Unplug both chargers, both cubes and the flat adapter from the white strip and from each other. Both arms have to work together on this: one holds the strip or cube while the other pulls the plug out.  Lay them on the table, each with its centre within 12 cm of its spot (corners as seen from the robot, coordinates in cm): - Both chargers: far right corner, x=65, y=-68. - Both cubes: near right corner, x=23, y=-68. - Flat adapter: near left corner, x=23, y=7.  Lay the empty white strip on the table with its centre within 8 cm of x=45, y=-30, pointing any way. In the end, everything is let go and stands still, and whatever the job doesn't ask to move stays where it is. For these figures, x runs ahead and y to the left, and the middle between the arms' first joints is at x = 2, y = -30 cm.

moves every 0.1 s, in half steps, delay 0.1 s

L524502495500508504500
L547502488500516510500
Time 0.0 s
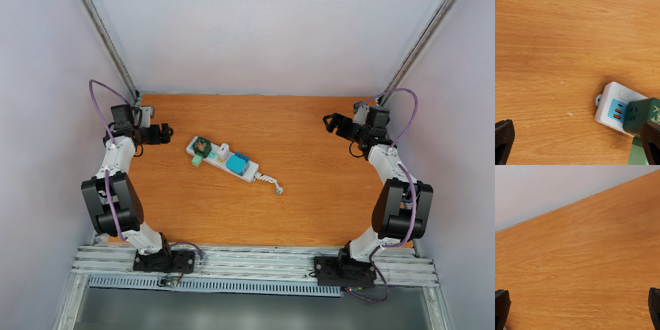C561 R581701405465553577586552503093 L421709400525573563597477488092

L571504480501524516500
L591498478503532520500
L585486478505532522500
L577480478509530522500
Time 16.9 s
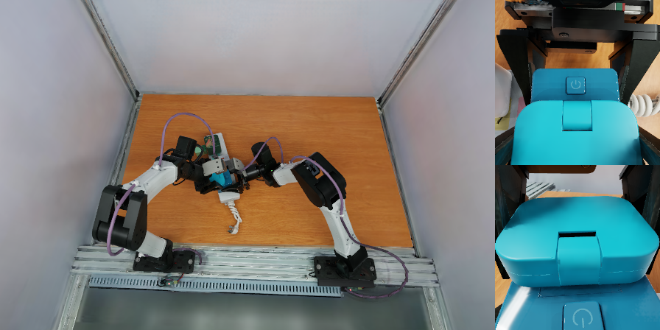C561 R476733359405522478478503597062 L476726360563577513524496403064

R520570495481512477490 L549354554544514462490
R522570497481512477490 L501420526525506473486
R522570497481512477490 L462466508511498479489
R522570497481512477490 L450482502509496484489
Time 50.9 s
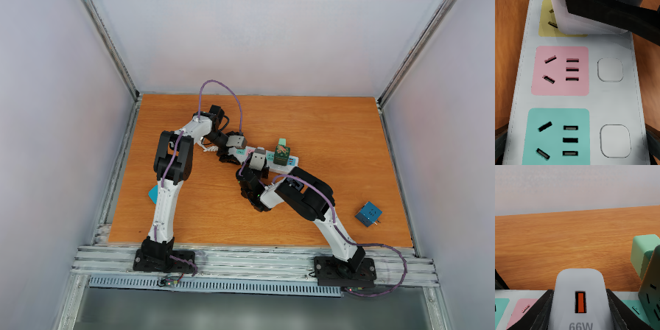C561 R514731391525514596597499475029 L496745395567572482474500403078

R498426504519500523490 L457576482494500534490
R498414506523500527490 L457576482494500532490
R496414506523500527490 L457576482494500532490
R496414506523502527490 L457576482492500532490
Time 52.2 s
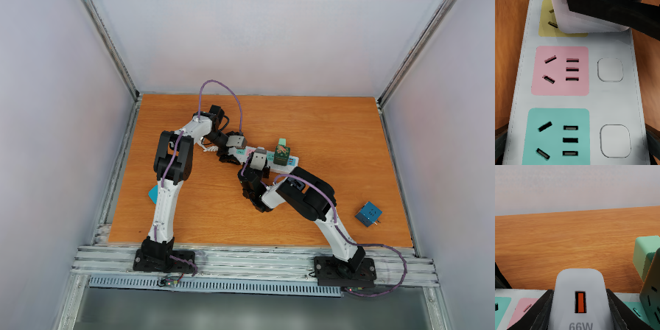C561 R514731391522515596598499478029 L496745395567572482474500403078

R496426506523506525490 L457578482492498534490
R498430508523506525490 L457578482492498534490
R498434508521506525490 L455580480492498536490
R498438508521506523490 L453584480492498538490
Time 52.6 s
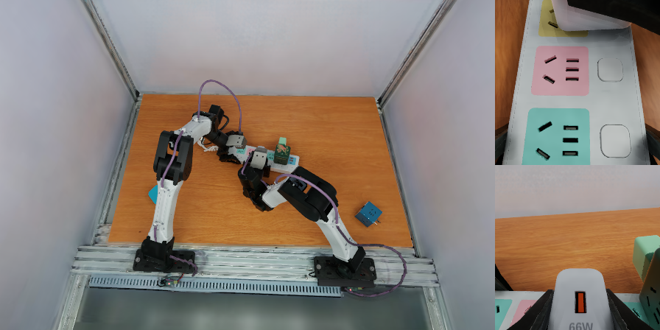C561 R515729391522514596597500477029 L497744396569570482474501403078

R496446506521506523490 L453586478492498540490
R494454506519502521490 L449590478492498542490
R492460506517500521490 L447592479490498545490
R490464506517500519490 L447594477490498545490
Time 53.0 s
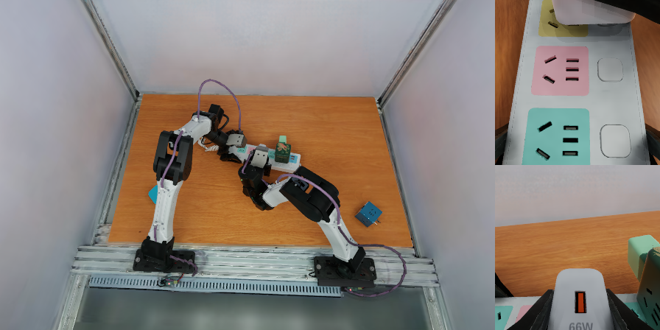C561 R516726392524513596597502475029 L498743396571568482474502404078

R490466506517500519490 L447594477490498547490
R490468506515500519490 L447594479490498547490
R488472507515498517490 L445594477490498547490
R494538498494494494490 L455576476490498537490
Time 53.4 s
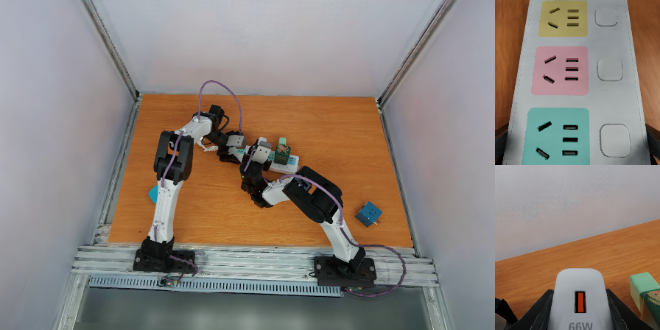C561 R515708393527501596593526474029 L497745396568571483474502403078

R496658492466488458490 L455576476490500537490
R488712497451488438490 L455576476490500537490
R488702497451488440490 L455576476490500537490
R488666499457488450490 L455576476490498537490
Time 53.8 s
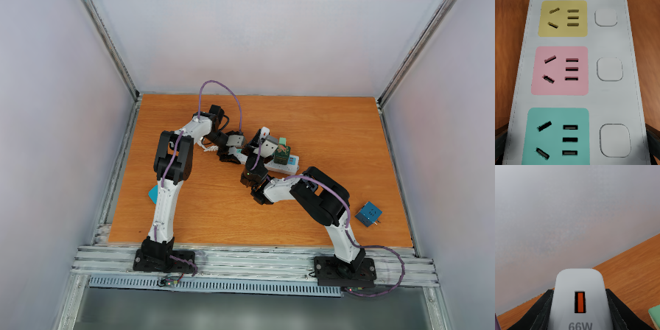C561 R516702393528496596590537475029 L497745396568571483474502403078

R490624498466490460490 L455576476490498537490
R492594498474494467490 L455576476490500537490
R498570498481498475490 L455576476490500537490
R502548498485502481490 L455576476490500537490
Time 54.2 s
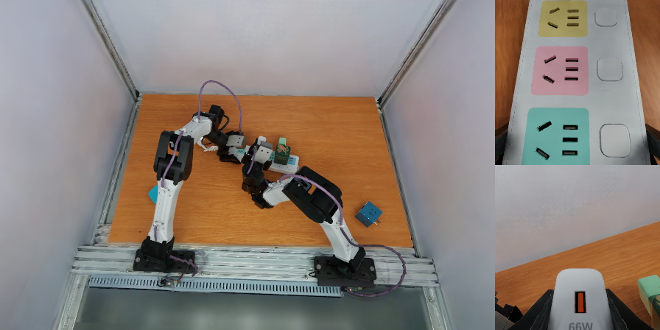C561 R514715393523503597595522477029 L497745396568571483474502403078

R504524498489502487490 L455576476490500537490
R504508498494502492490 L455576476490500537490
L455576476490500537490
R502496500 L455576476490500537490
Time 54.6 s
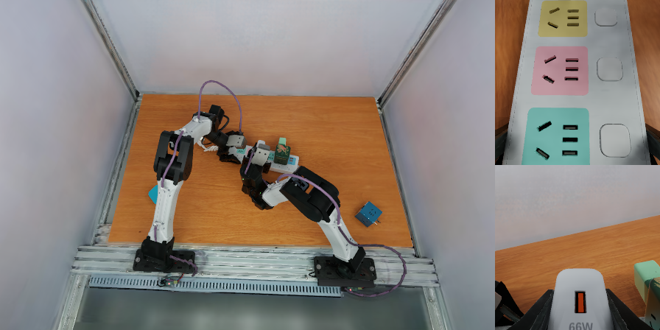C561 R514721393523507597596513476029 L497745396568571483474502403078

R502492500 L455576476490498537490
R502490500 L455576476490500537490
R502490500 L455576476490500537490
R502466504498502504490 L455576476490500537490
R502440506492502504490 L455576476490498537490
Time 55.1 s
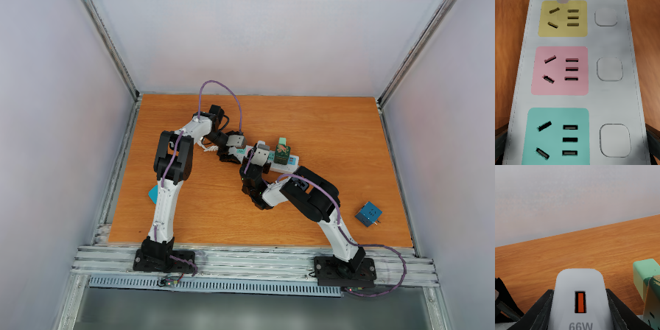C561 R514722393523508597596512476029 L497745396568571483474502403078

R521408517478500507490 L455576476490500537490
R539376528471498511490 L455576476490500537490
R560406537469498514490 L455576476490500537490
R582458540466500510490 L455576476490500537490
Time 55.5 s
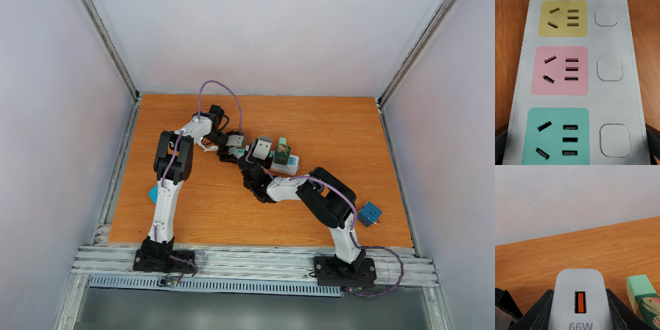C561 R516709394522517596597511476029 L497745396568571483474502403078

R592524536462498504490 L455576476490500537490
R565550523466496500490 L455576476490500537490
R563542519470494501490 L455576476490500537490
R567522517474494507490 L455576476490500537490
